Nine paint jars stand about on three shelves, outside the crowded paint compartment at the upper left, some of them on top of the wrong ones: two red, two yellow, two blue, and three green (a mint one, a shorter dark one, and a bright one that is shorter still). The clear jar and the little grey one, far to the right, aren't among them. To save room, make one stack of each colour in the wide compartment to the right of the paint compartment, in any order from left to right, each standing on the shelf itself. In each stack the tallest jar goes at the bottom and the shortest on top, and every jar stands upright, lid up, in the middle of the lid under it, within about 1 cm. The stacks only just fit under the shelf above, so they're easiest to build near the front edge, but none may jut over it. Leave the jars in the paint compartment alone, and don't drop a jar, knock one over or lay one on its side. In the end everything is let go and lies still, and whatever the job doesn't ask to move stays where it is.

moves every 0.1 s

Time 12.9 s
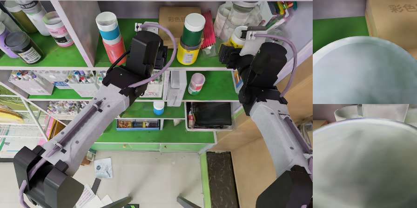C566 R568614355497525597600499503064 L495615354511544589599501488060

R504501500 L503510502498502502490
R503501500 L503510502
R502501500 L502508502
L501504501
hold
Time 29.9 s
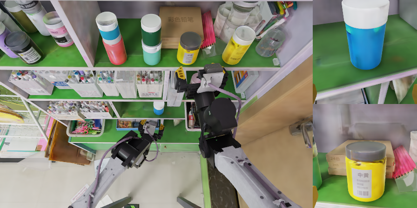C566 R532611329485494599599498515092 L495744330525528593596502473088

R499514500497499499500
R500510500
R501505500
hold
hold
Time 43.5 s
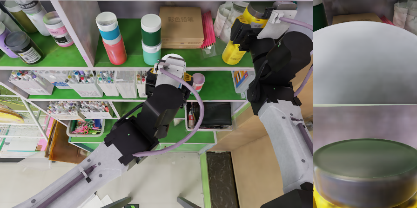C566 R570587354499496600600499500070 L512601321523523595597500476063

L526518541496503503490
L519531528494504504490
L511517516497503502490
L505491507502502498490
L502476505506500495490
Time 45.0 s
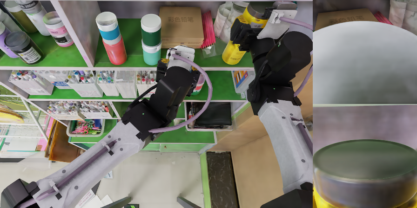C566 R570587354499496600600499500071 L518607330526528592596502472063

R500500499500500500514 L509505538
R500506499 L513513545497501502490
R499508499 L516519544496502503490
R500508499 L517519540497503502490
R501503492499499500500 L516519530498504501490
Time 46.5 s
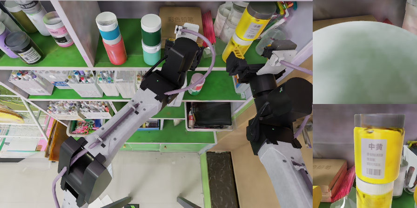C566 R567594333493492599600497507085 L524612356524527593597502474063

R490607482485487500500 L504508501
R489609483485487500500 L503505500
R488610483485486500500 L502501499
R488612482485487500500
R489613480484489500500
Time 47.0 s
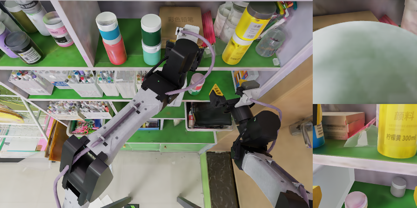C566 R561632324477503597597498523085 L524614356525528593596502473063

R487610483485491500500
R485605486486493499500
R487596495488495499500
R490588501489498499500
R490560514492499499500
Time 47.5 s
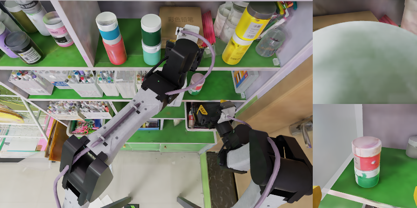C566 R557667323471514595595500530085 L524614356525528593596502473063

R494532526495501499500
R499512521
R502512509498502499500
R502519499495502500500
R501520497495501500500
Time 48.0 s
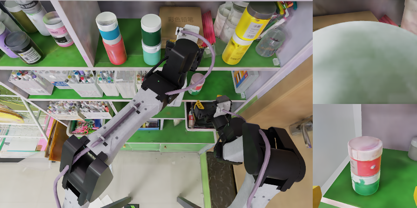C566 R556668329472513595596498529085 L524614356525528593596502473063

R501520497495501500500
R500520497495500500500
R500515497496500500500
R500508499
R500503499
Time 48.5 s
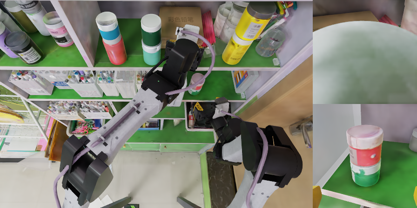C566 R556672329472516595596499529085 L524614356525528593596502473063

R500502499
hold
hold
L499500500500500500519
L499500500500500500519
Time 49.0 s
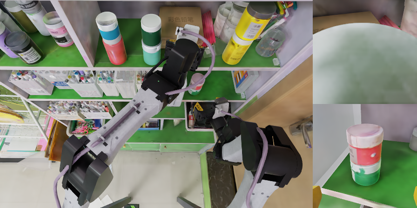C566 R556672329472517595596499529085 L525613356525527593596501473072

L500500499500500500516
L499505498
L499505499
L499505499
L501499490
L504494482501499500500
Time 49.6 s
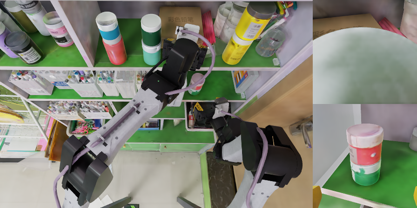C566 R556672329472517595596499529085 L524613356525527593596501473080

L500493476
L500496472
L495503471500498501500
L490507472500497501500
L480507470501495501500
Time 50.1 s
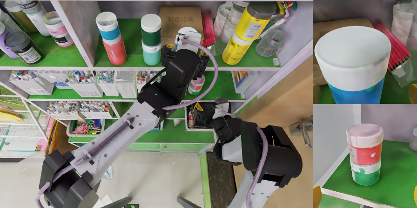C566 R556672329472517595596499529085 L523609344525524594596502474080

L474504467502495500500
L454497467504491499500
L438492469506488499500
L427488468508486499500
L424487467509485500500
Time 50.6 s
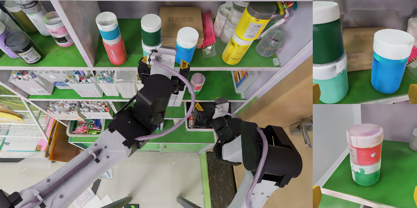C566 R556672329472517595596499529085 L503601328517512598599499483080

L420489468509485502500
L420491469508485503500
L425491476507489504500
L430490482507492504500
L447495506504496505500
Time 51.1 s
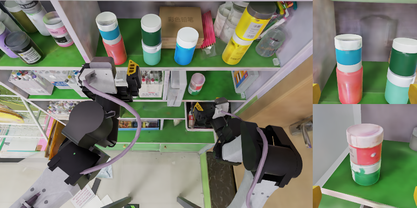C566 R556672329472517595596499529085 L469588316498494600600497502080

L464501527501499505500
L488513541497502505500
L505514547496504504500
L512511534498505503500
L509508520499504502500
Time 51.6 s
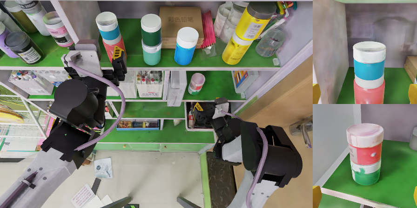C566 R556672329472517595596499529085 L462588327496495600600501504080

L506506511499503501500
L504505510
L503506510
L503507510
L503508508
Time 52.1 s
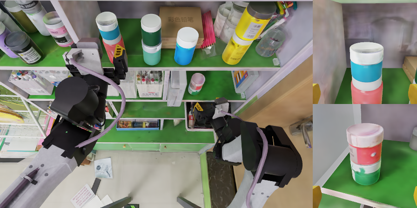C566 R556672329472517595596499529085 L463589329498495600600501502080

L502506505
L501502502
hold
hold
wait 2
L500501510
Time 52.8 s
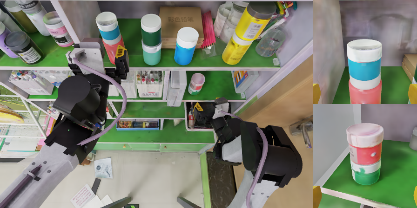C566 R556672328472517594596499529085 L464590330499496600600501501080

L499502520
L499505533
L500508539
L501507542
L501506542
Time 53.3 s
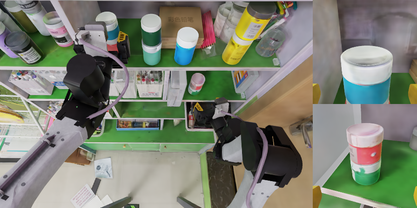C566 R556672328472517594596499529085 L463591344497496600600502503080

L502503536
L502502530
L502501517
L502502507
L501503502
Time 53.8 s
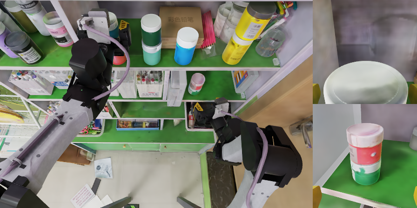C566 R556672328472517594596499529085 L463591355498495600600502502080

L501504501
L501505501
L501505501
L501505501
L501504501
L500503500
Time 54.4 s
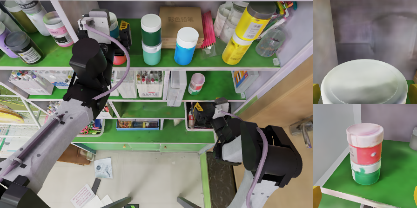C566 R556672328472517594596499529085 L463592355499496600600502501080

hold
hold
hold
L499495497501500500460
L499490494502500500460
L499490494502500500460
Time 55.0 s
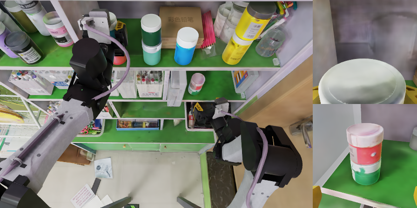C566 R556672328472517594596499529085 L463592355499496600600501501057

L498491494502500500460
L498490494502500500460
L498491494502500500460
L498491494
L499491494
L499478492504499499490
L500465490506499499490
L502474483503499499490
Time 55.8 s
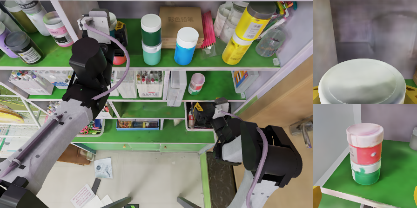C566 R556672328472517594596499529085 L463592355499497600600502501057

L505484477501498500490
L503485469502498499490
L503490465503499499490
L512496460502501499490
L521497456501503500490
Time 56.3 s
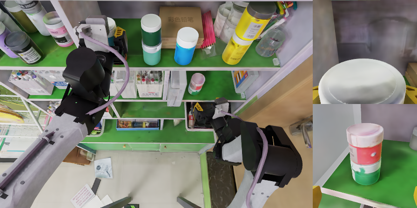C566 R556672328472517594596499529085 L466589343501496600600501499057

L545497452501507500490
L561495451501509499490
L578495460501511499490
L585497470500511500490
L575498483500508500490
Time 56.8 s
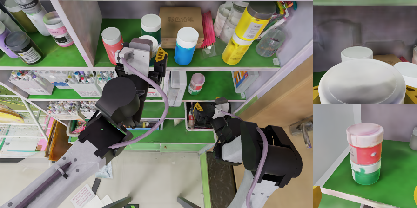C566 R556672328472517594596499529085 L497586326521495598598500479057

L566497494500505500490
L550498504
L541497508500499500490
L526497514501499501490
L515498517501500501490
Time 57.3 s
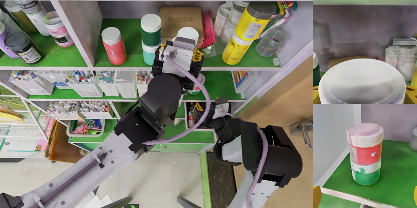C566 R556672328472517594596499529085 L516586327527496596596500473057

L507499513
L505499508
L503498506
L504498505
L504499504
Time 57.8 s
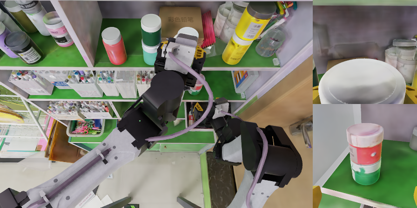C566 R556672328472517594596499529085 L517586329527496596596500473057

L504500504
L503502503
L502500502
hold
L500498500
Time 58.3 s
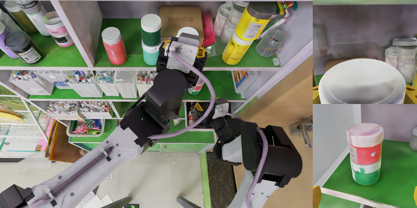C566 R556672328472517594596499529085 L518586330527496596596502474057

hold
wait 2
R496501512502500500500 L500501514500501501490
R492503523503500501500 L501502529
R487503539506500502500 L504503542
R484502547509500503500 L509506546
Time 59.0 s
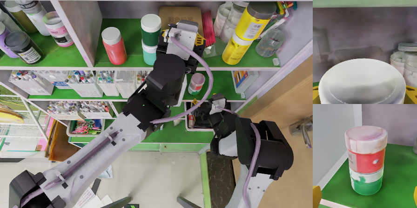C566 R554674334471515595596498529085 L518585338526495597597502475057

R484503551509501504500 L513507541498502501490
R486504551508501504500 L514506535
R488500545506502503500 L511506526
R490498539504502502500 L509507519501502499490
R494497524502501502500 L508512512
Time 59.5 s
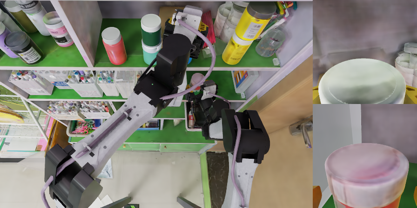C566 R548676354471505595596497530085 L522589353526496596596503474057

R497497513 L508515509500500499490
R499500506 L506510505
R499501505 L504504502
R499500505 L502500500
R498500503
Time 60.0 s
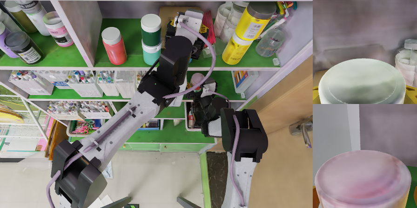C566 R548675356471504596596498529085 L524592355527496596596503473057

R498500502 L502501500
R498500501 L502501500
hold
hold
hold
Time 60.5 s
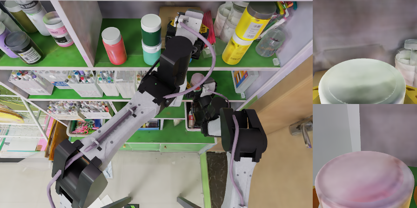C566 R548675357471504596596499529085 L524592355527496596596503473057

R500494500501500500460 L500500499500500499524
R500489501502500500460 L500501499500500500524
R500489501502500500460 L500501499500500500520
R500490501502500500460 L500504500
R500490501502500500460 L500503500
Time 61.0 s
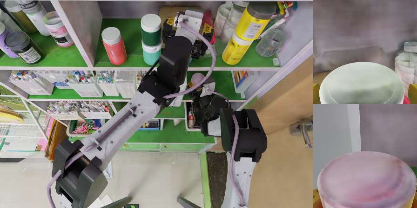C566 R548675357471503596596499529059 L524591355527495596596502473079

R500490501502500500460 L500503500
R500490501 L498493490500499499500
R500490501 L496482480502499498500
R502487496 L493483474502498498500
R504484491500499499490 L492482467502499498500
R507481483 L487483464
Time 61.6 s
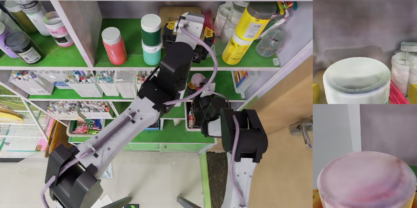C566 R547675355471505596596499529059 L524590350526494596597501474079

R510477477502498499490 L483487464501498499500
R511478472503498499490 L469493468499497499500
R514479469503498499490 L457498472499496500500
R512474463503499498490 L447502472498497500500
R507469457503499498490 L441505470497499501500
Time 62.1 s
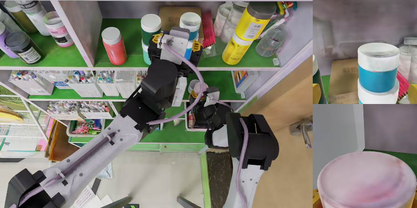C566 R549674342470510595595501530059 L512591338523496597597501477079

R493457450504500498490 L430510473496499501500
R483448446505501498490 L425513474495499501500
R476441445506502498490 L424516476494499501500
R468439446506501499490 L425519478493499502500
R464436454507502500490 L427523480493500502500
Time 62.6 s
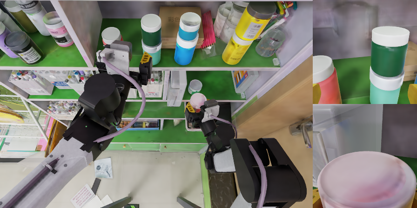C566 R541658321469510595595500531059 L481595331516503599599502484079

R463435463507503500490 L428525482493500502500
R452422478509504502490 L430528484492501502500
R444410489511505503490 L432530486491502502500
R440407496511507504490 L437530487492504502500
R444407499511509505490 L443530487492505502500
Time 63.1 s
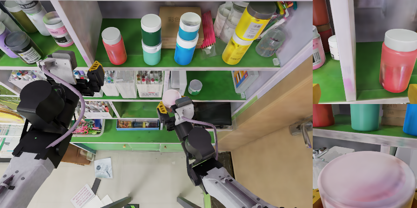C566 R513633311464507593593498537059 L446603327507511599600501493079

R446423498506510504490 L461527488493506502500
R446437499503510502490 L475524489494507502500
R452434499503509503490 L492517491496508502500
R456432500503509504490 L500515492497506502500
R473432515503508504490 L505514492497505501500
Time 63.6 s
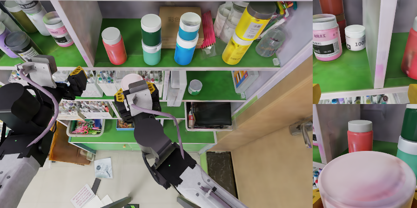C566 R483604309467506594594496533059 L432607326510516598600501490079

R486431530503507504490 L504514493497504501500
R487447544503505503490 L503513493497503501500
R484462552504504503490 L502512493497502501500
R484484547502502501490 L501508494
R485498537 L500503496
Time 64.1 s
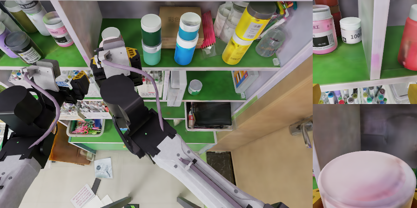C566 R473589324472504596596497528059 L433610325512519598599501487079

R492498521 L500500497
R499491511
R504487507
R505487506502500502490
R505489506
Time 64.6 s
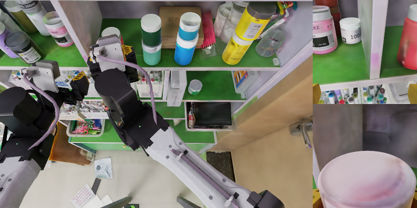C566 R471591327471505596596497529059 L433610324512518598599502487079

R505490506
R504491505
R502495503
R500498502
hold
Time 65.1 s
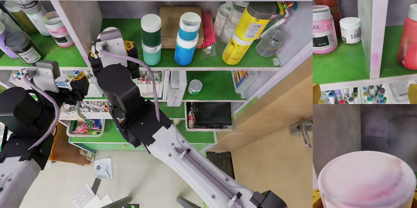C566 R472588328471504596596498529059 L433610324512518597599502487079

hold
hold
hold
hold
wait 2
R497501512
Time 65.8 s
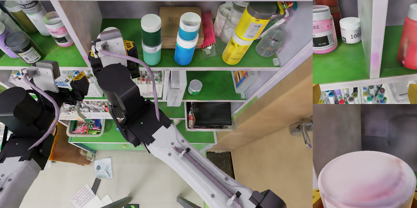C566 R472588329471503596596498529059 L433610324512518597599502487079

R494503523
R491505536
R489507542
R487506540
R487504536
